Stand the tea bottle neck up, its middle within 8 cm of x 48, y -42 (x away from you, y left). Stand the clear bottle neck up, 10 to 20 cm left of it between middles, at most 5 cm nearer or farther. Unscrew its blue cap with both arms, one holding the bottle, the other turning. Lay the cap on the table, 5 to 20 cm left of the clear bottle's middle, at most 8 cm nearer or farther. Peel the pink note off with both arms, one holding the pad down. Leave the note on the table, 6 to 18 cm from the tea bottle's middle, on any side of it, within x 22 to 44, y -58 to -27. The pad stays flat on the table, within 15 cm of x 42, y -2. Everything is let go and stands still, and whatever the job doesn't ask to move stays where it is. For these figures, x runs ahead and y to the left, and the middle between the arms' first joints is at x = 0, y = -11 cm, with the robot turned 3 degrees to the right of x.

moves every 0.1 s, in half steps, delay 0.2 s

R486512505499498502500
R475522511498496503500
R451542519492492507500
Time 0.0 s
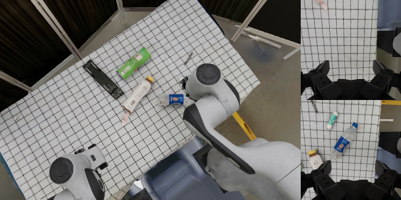C578 R543750303501600502559500419085e610667206 L442754233503600497555496416085e506667137

R431562524489490509500
R408586531485486511500
R392600540481484513500
R380610546478482513500
R372614553478482513500
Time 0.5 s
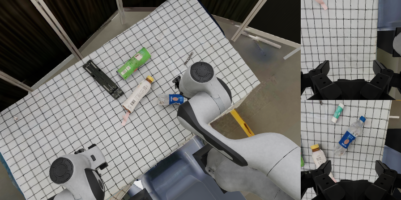C578 R532759307495600499564502423085e604663216 L442754233503600497555496416085e506667137

R369616558478482513500
R369618560478482513500
R369616560478482513500
R372616560481482513500
R380608559483482513500
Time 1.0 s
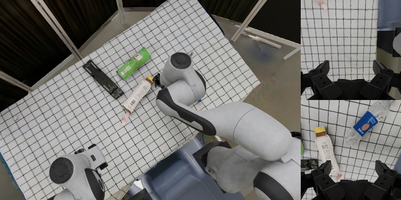C578 R513775313487598488571501429085e588659238 L442754233503600497555496416085e506667137

R388602555485484511500
R404588546487486511500
R413576541489488509500
R429560532491490509500
R439548525492492507500
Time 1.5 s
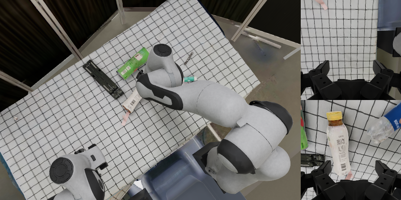C578 R495792321482596477577499436085e569665258 L442754233503600497555496416085e506667137

R458532516494496505500
R473522510495498504500
R484512505495498504500
R489508502
R490508500
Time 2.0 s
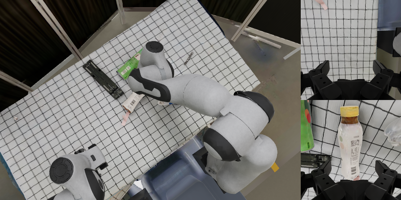C578 R488798325481595474579500439085e561670266 L442754233503600497555496416085e506667137

R493508500
R494508498
R497506498
R498504499
hold
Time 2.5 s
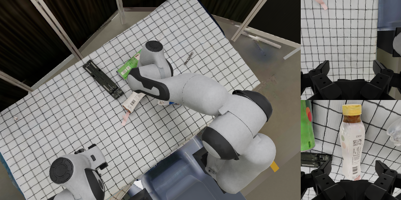C578 R487799325479594473580500439085e560671267 L442754233503600497555496416085e506667137

hold
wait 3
R498516493
R493534490
R486564482
R483590480
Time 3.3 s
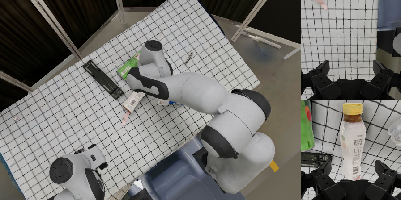C578 R486800324479594472580499440085e559672268 L442754233503600497555496416085e506667137

R480602480
R483602480
R485586487
R487566491506502499500
R488538499507502500500
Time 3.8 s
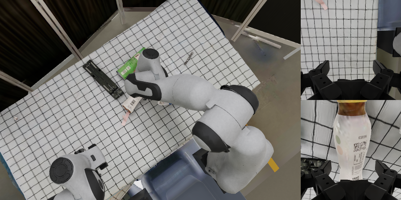C578 R483815319480593470580498440085e554677272 L442754233503600497555496416085e506667137

R491518506507502500500
R491506509506502502460
R492504507506502502460
R495504506506500502460
R496506505506500499460
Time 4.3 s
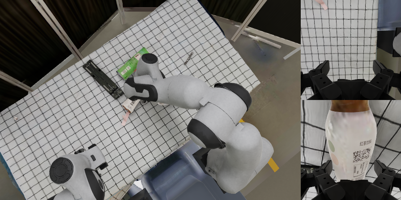C578 R482820318479593470579498439072e551680274 L442754233503600497555496416085e506667137

R496506505506500499460
R498506506506500499460
R498506506506500499460
R499506504506500499460
R500506503
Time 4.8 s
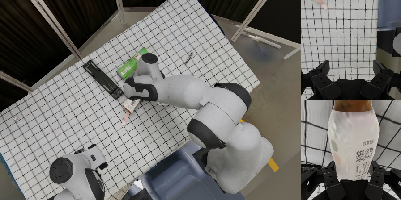C578 R481820319479593471579499439056e551680274 L442754233503600497555496416085e506667137

R503504502
R504504501
R504504501
R504504501
R504504501
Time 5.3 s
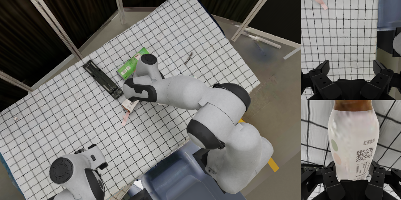C578 R481820319479594472580500439056e551680274 L442754233503600497555496416085e506667137

R506504502
R504504501
R506484502502502497490
R506466502505502494490
R519438511513504485490
R529410521521506478490
R558396543532510466490
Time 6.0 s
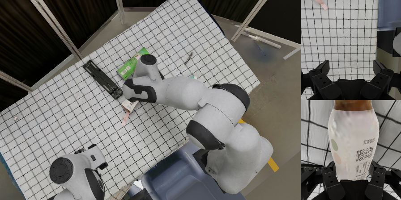C578 R481820319480594473580500440056e551679273 L442754233503600497555496416085e506667137

R580386553538512461490
R604386564546514454490
R621388569549516449490
R630394570551518448490
R631396571552518446490
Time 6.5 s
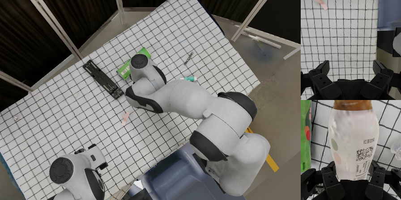C578 R491808331502600498578497437056e553674265 L442754233503600497555496416085e506667137

R628400572552520446490
R627404571555520446490
R616418565556520447490
R607430564557520445490
R595448560558520448490
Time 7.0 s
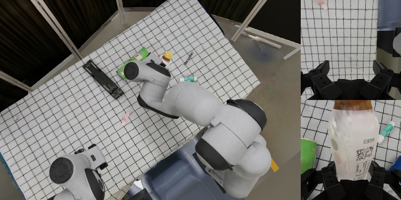C578 R514795347539586532571493430056e555671259 L442754233503600497555496416085e506667137

R587466561559520447490
R574478562557518450490
R564484564554516453490
R550488561548514458490
R540488557544514463490
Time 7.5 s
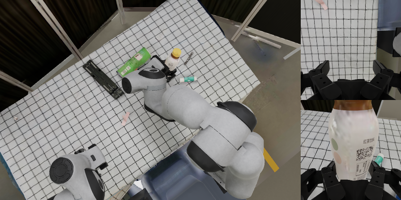C578 R527794354562562548564495424056e549674259 L442754233503600497555496416085e506667137

R530502547536512472490
R520514540531510478490
R514514532525506483490
R510510527521506485490
R509502521516504492490
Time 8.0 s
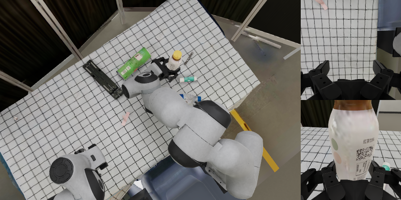C578 R533802359573541555561498420056e536685261 L442754233503600497555496416085e506667137

R510502520514504495490
R511502518510504497490
R513502517510504497490
R513502517510504497490
R513502517510504497490
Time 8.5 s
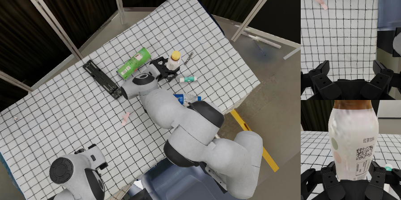C578 R533802360574538556561499420056e533688261 L442754233503600497555496416085e506667137

R513502517510504497490
R513502517510504497490
R507500508506502499529
R498500499500500500529
R498500499500500500529
R503496500501502498521
R496480492500504500512
R488468486
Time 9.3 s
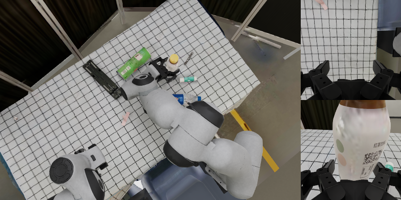C578 R531803359573539556562499421077e533688261 L442754233503600497555496416085e506667137

R471452469498508506500
R457436451496512512500
R463430438490518520500
R474430434484522528500
R495438429479528539500
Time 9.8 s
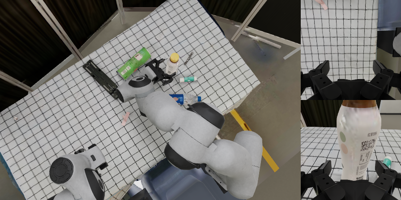C578 R523801354571544555561501421085e535685259 L442754233503600497555496416085e506667137

R513446425474532546500
R527458418470534555500
R534466413467534562500
R541472411464534566500
R545474409465534568500
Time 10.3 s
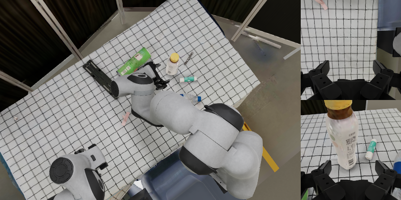C578 R519795342561570536546505411085e548674257 L442754233503600497555496416085e506667137

R552480412465534568500
R558484414465534568500
R567492422466534567500
R572498429466532567500
R575502438466532567500
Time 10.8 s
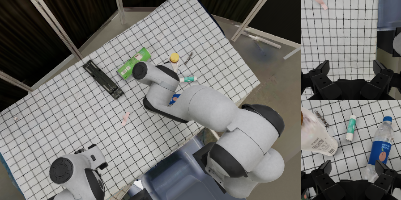C578 R523794331530595508525500403085e568664255 L442754233503600497555496416085e506667137

R574506443467530565500
R568506448470528562500
R560506452473526557500
R546504457478520551500
R537500460481518543500
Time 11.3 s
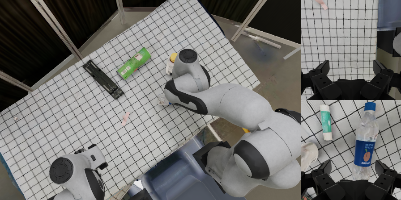C578 R536798324490599486507487401085e582661252 L442754233503600497555496416085e506667137

R525498466484512535500
R515494469487510528500
R506492472490504520500
R498488472491500516500
R494486474492498511500
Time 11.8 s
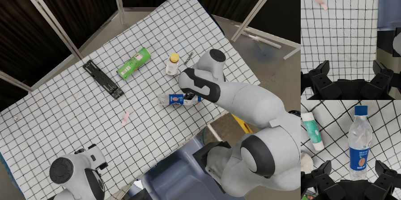C578 R542800322471594482500481402085e586661252 L442754233503600497555496416085e506667137

R493486475493498510500
R493486475493498510500
R493486475493498510500
R495486479494500508500
R498488486496500505500
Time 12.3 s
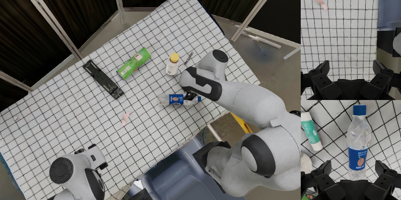C578 R541800321468593480501479402085e587660252 L442754233503600497555496416085e506667137

R499492492
R499496494
hold
R500504500
R502504501
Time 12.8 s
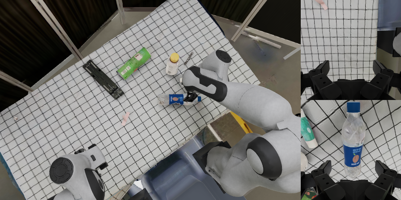C578 R541797319465591479502478403085e590660250 L442754233503600497555496416085e506667137

R502504504
R502504504
R504504505
R504504505
R504504505
R502504504
R502504504
R502504504
R499502504
R499500504
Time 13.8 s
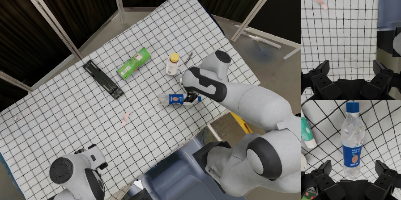C578 R541798319466591478502478403085e590660250 L442754233503600497555496416085e506667137

R498500506
R498498506
R499500504
hold
hold
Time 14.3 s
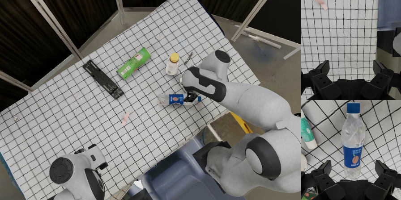C578 R541798319466592478502478403085e589660251 L442754233503600497555496416085e506667137

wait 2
R492516494
R487534491
R475562484
R467586478
R468598476
R472600477
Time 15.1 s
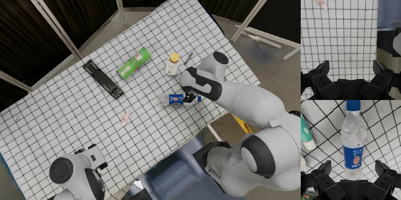C578 R538803318465591479500477403085e583661254 L442754233503600497555496416085e506667137

R478584486501498498500
R481566496
R486540505
R491520509
R493506510504498505460
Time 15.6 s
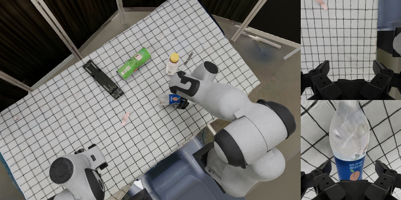C578 R535817313467592477499476403085e569665260 L442754233503600497555496416085e506667137

R494500508504498505460
R494498505504498505460
R494498505504498505460
R495500504502498504460
R499500502502498504460
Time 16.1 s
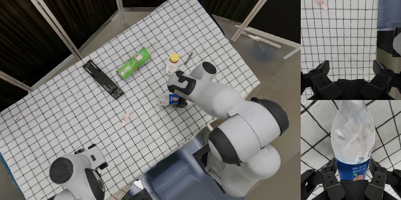C578 R534819314467592478500477403055e566667261 L442754233503600497555496416085e506667137

R500502500502498501460
R501502498500500500460
hold
hold
hold
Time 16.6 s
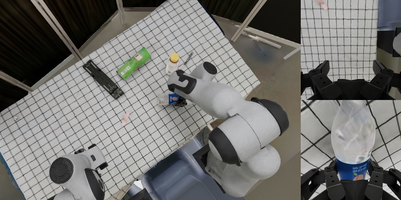C578 R533818314466592479501478403053e566667261 L442754233503600497555496416085e506667137

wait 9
R503482500501498496490
R503462500503496492490
R496432505507492483490
R487404511512490477490
R467392518518486469490
R452390525524484463490
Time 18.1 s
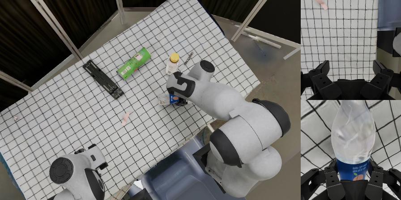C578 R535815316477595478504479402053e569665259 L442754233503600497555496416085e506667137

R441392536530480455490
R436396547535478446490
R434402553535476439490
R435406562536476434490
R439422567538476431490
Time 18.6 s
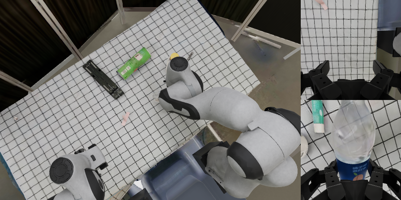C578 R526799321509599494517492402053e574662253 L442754233503600497555496416085e506667137

R441436573539476430490
R446458574540474428490
R447474575542474426490
R450484575544474426490
R451488573544474426490
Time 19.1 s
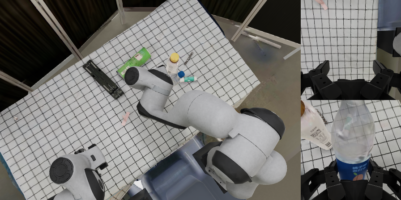C578 R515789328547586519536501407053e560667252 L442754233503600497555496416085e506667137

R454488570542476432490
R455486569542478436490
R458490564539480447490
R463492557536482454490
R470510548529488467490
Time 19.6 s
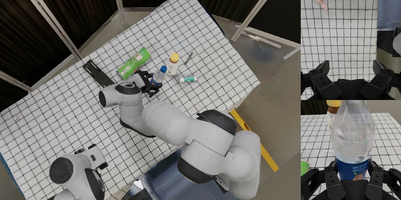C578 R509791335570557543552500415053e539679252 L442754233503600497555496416085e506667137

R478524541525492476490
R484526535519496487490
R488522531518498493490
R488504526515500496490
R489496522512500501490
